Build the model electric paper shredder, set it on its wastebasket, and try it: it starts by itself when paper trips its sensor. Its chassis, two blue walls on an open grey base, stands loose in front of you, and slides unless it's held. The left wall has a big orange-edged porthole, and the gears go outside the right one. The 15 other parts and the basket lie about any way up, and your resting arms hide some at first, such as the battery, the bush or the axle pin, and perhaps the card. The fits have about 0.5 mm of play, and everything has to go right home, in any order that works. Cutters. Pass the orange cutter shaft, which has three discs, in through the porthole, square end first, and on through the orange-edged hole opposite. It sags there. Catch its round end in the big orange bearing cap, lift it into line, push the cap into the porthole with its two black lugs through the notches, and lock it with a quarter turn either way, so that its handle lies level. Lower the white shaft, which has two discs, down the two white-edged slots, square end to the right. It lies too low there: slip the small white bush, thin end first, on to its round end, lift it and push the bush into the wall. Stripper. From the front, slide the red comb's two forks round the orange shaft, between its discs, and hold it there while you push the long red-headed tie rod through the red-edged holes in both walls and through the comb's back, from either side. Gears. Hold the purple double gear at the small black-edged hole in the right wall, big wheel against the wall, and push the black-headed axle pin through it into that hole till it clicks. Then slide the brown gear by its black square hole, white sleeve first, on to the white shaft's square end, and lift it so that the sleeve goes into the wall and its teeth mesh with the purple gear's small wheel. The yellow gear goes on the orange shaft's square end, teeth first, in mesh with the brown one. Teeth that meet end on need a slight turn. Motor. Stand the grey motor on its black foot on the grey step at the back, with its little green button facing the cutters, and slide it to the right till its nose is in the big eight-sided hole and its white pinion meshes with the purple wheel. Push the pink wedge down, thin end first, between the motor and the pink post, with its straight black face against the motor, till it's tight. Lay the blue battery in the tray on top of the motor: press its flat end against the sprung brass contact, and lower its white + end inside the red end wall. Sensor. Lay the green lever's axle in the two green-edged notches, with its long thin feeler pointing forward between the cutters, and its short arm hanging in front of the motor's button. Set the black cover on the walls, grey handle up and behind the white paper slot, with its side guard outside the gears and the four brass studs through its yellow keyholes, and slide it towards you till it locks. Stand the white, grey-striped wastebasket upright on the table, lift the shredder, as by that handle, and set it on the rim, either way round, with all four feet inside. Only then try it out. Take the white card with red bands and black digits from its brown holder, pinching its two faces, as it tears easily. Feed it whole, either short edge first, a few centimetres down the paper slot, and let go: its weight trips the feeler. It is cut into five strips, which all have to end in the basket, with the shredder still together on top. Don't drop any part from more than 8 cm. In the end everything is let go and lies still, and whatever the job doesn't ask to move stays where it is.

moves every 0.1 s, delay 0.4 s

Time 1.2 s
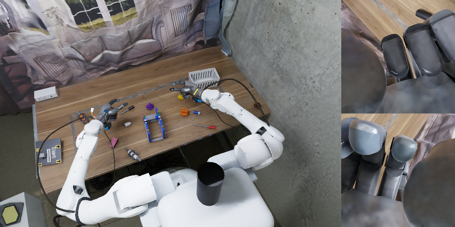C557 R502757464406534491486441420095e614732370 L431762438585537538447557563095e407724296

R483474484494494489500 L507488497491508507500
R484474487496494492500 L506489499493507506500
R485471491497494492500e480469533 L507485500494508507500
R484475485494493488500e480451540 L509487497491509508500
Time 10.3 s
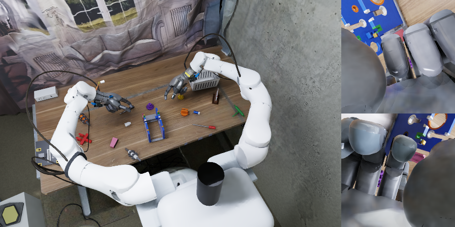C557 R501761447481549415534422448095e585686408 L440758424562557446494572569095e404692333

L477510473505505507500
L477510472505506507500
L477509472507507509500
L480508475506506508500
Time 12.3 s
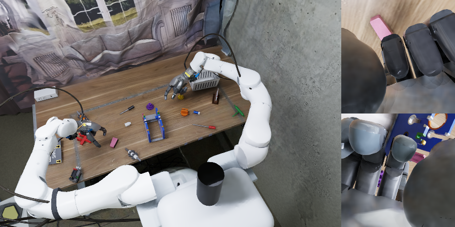C557 R501761447481549415533422448095e585686408 L402772384499594465504535594075e395686290

L469514446515511518500e532567425
L469511446515510516500e532567428
L458512435516509518500e538571420
L452510433513504516500e536561423
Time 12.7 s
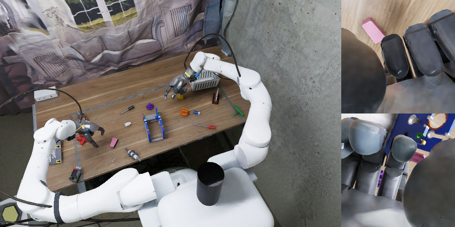C557 R501761447481549415533422448095e585686408 L400773386494596472505529596075e397691288

L447509431510498513500e532548429
L448508435506495510500e528534438
L456508444503494507500e522523451
L462510449504498508500e522522459
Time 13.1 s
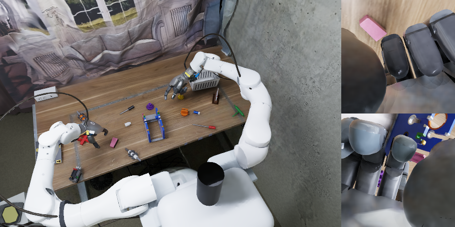C557 R501761447481549415533422448095e585686408 L401774385481597486518517597075e401703280

L479510468504501506500
L487509476506504504500
L482507477507505506500
L481507476507504506500
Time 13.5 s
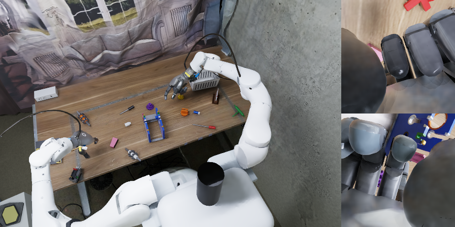C557 R501761447481549415533422448095e585686408 L387776369469595491515514598075e407712269

L490503486505502503500e508498483
L494501490504502501500e503488483
L489505485502503504500
L489506484501502503500
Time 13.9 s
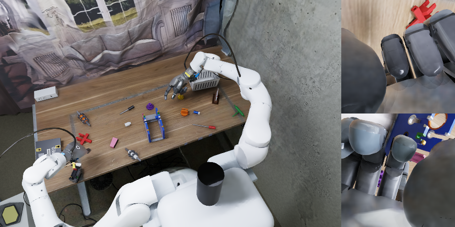C557 R501761447481549415533422448095e585686408 L379780359460592501521508597075e412717261

L493503489502501501500e502489487
L494502492502501502500e500485487
L493505489
L496504490500501501500
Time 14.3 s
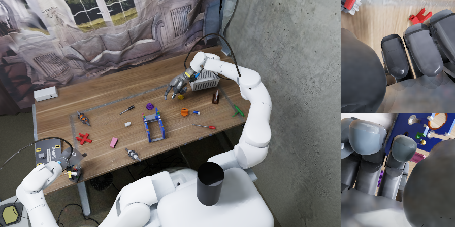C557 R501761447481549415533422448095e585686408 L376782355458590506524505597075e414716256

L495501493501501501500
L494501493501501501500e501491493
L495502494501501501500e500489493
L496503494
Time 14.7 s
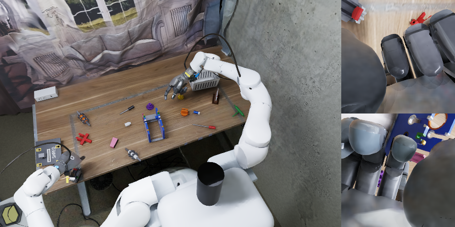C557 R501761447481549415533422448095e585686408 L374782353456589509525503597075e415713252

L499502496
hold
hold
hold
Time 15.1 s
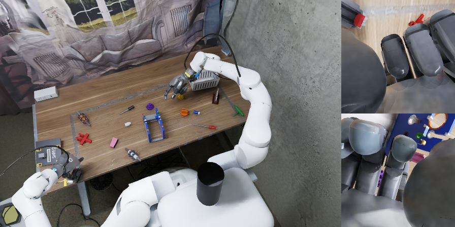C557 R501761447481549415533422448095e585686408 L372783351455589511527502596075e415712251

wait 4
L496507495500499501500
L493512491
L496512491500498499500
L497512494
L496512496
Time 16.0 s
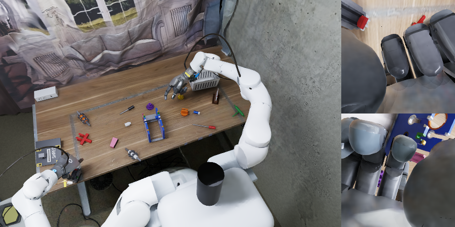C557 R501761447481549415533422448095e585686408 L371783350454588511526502597075e415711250

L497511496
L498509498
L497508499
L497508500
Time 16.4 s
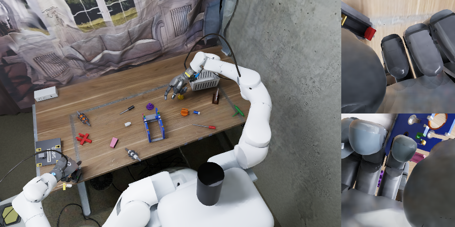C557 R501761447481549415533422448095e585686408 L369788348454588510524502597075e416712250

L497508501
L498507501
L499505500
L500502500
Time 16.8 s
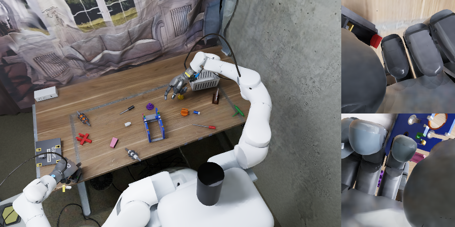C557 R501761447481549415533422448095e585686408 L368790347454588510524502597075e416712250

hold
hold
L500501500500500500460
L500501500500499500460
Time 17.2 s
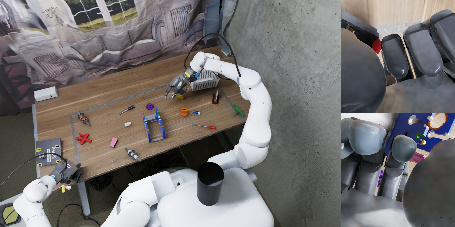C557 R501761447481549415533422448095e585686408 L367792347454588510524502597075e415712251

L501501500500500500460
L501501500500500500460
L501501500500500500460
hold
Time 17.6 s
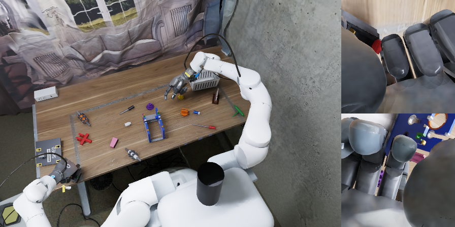C557 R501761447481549415533422448095e585686408 L367792347454588510524502597054e415712251

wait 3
L501489500
L501476500
R499506498502504504500 L506469510503501496490
R499512495503508508500 L512471519506502492490
R500514491502508507500 L512478519505503492490
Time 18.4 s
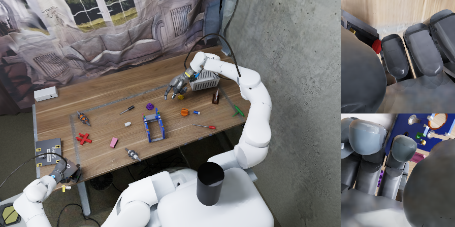C557 R501761447481549415533422448095e587686407 L368790347455589509524502597054e415712251

R498513489502507506500 L512482521505503493490e490488510
R497510490503508507500 L517484525505504493490e489487511
R499511491503510507500 L520485526505505493490
R500508491501506504500 L512492516502503495490
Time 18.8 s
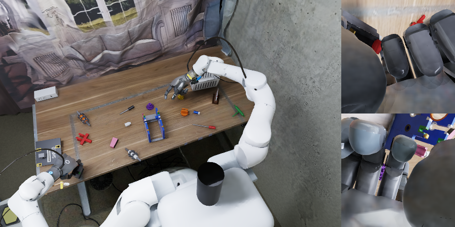C557 R502764447469550419534426442095e594687405 L372782352463592515526495596054e413710253

R499508491501505504500 L512489519503504496490
R497507495503508506500 L516487524504505495490
R499510493503510506500 L521484530505506493490
R499507491501506504500 L511489520503504496490
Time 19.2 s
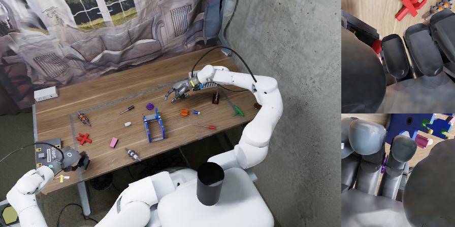C557 R501768445456550425533432435095e604689401 L379777361473594522530487594054e410707257

R498507491501506504500 L510489520503504497490
R497507495503509505500 L515487525504505496490
R499510492503510505500 L520484530504507496490
R499507490501506503500 L511488520502505498490
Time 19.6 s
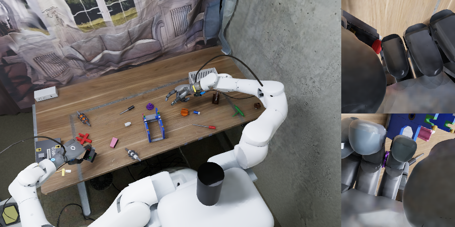C557 R501771444445550433529436429095e610691397 L386773369482594528535480591054e407705263

R498508490501506503500 L510488520502505498490e495506518
R497510493503510504500 L514486526503506497490e495510522
R498515490503511504500 L520479536506507496490
R498511489501506503500 L511480527506504498490
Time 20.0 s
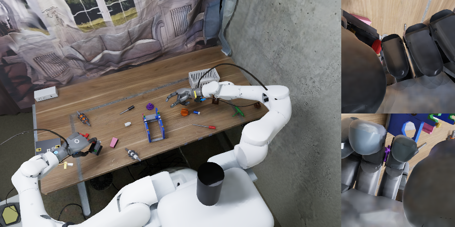C557 R501773443435549442524441423095e615693393 L393769377490594532540474588054e404703269

R499505492 L510484523504505499490
L515485526503507498490e495509527
L519481533504508497490e495512534
L512479528505505498490
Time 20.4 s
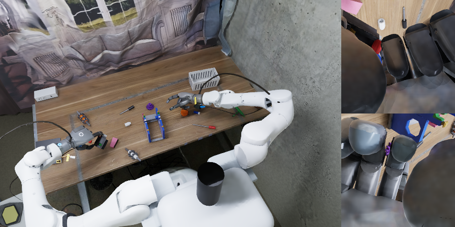C557 R500777441426548453516445418095e618695391 L399765386496593536546470584054e402704277

L512479528505505499490
L515482528504507499490
L522480534504509498490
L515481526504506498490
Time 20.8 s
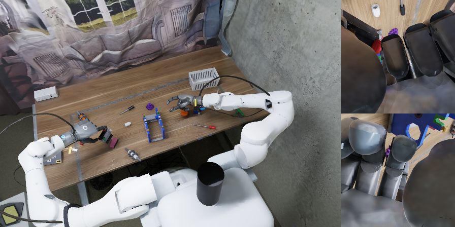C557 R500777441426548453516446418095e618695390 L405762395502592538553466578054e400707288

L515480527504506499490e497491524
L516483528503507500490e497488529
L519482532503509501490
L513482524504506500490
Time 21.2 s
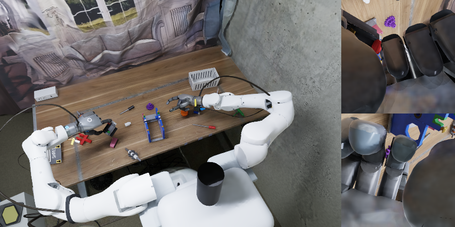C557 R500777441426548453516446418095e618695390 L411758403507591540559464572054e400708297

L517481525504506499490
L518485527503507501490e501486531
L524482533503509501490e503482539
Re498495503 L514485523502506502490
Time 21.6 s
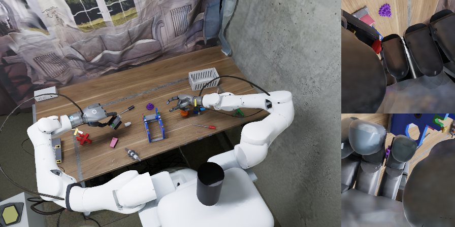C557 R500777441426548453516446418095e618695390 L417754412510590542566462565054e399706308

Re497495503 L515485524502506502490
L520487527502508503490
L528484532503510503490
L520484523503507501490e506479526
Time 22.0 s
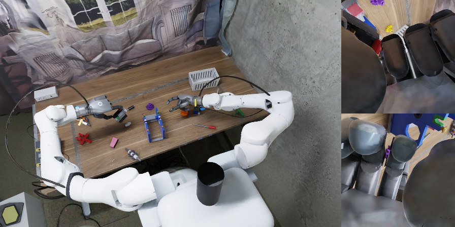C557 R500777441425548454516446418095e618695390 L423751421512590542572463558054e401702320

L520488522502507503490e507477525
L517495524501507507490
L527491530502509507490
L523489521502507503490
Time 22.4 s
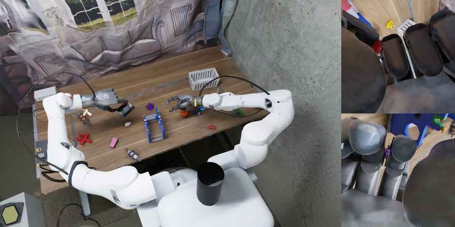C557 R500777441426548453516446418095e618694391 L432747430514589543579464549054e405698332

L524495518502507505490
L526503519501507508490e516484523
L534505522501509509490e522482527
L530511517501508511490
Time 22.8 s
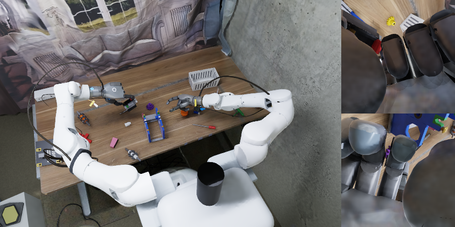C557 R500777441426548453516446418095e617694391 L438747438510590542586471541054e410691342

L531516512502507511490
L533520508502507510490
L532524502501506509490
Re498496503 L527525498500504508490e504505503
